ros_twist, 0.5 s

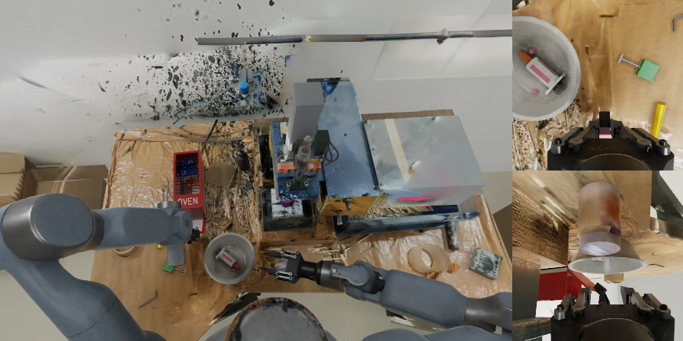R 299 -20 115, 32 87 -38, -94 34 1, 42. L 385 217 104, 19 1 -98, -5 100 0, 16. Camera 48 24 1187, 47 -3 -88, -5 -100 1

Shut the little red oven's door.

right_twist: {linear: {x: 0.000, y: 0.000, z: 0.000}, angular: {x: 0.00, y: 0.00, z: 0.00}}
right_gripper: {position: 0.042}
left_twist: {linear: {x: 0.100, y: 0.005, z: 0.065}, angular: {x: -0.01, y: 0.19, z: 0.01}}
left_gripper: {position: 0.009}
